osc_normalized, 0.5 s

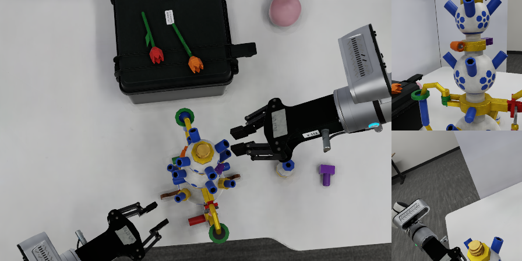R 325 -45 322, -11 88 -47, 93 -7 -36, 23. L 241 93 161, 51 -82 -27, -85 -52 -2, 29. Camera 160 27 977, 27 -1 -96, -5 -100 0

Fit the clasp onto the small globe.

[-0.255, -0.328, -0.029, -0.284, 0.160, -0.157, 0.24, 0.000, 0.000, 0.000, 0.000, 0.000, 0.000, 0.02]
